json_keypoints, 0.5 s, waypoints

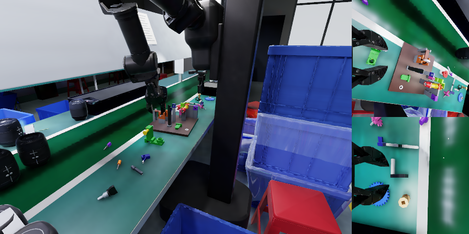R 172 -602 99, -3 1 -100, 3 -100 -1, 49. L 146 260 193, 24 -52 -82, -91 -42 0, 44. Camera -341 1039 533, 40 -83 -38, -90 -43 0
{"right": {"points": [176.0, -602.5, 219.1, 171.5, -567.2, 99.4, 173.2, -636.5, 98.9]}, "left": {"points": [117.3, 321.9, 291.1, 117.3, 246.5, 192.5, 175.1, 273.2, 192.6]}}

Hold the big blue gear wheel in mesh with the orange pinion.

{"right": {"points": [208.1, -602.8, 165.4, 203.5, -570.4, 45.6, 205.1, -634.1, 45.3]}, "left": {"points": [117.2, 321.8, 290.8, 116.7, 245.9, 192.4, 175.9, 273.3, 192.5]}}
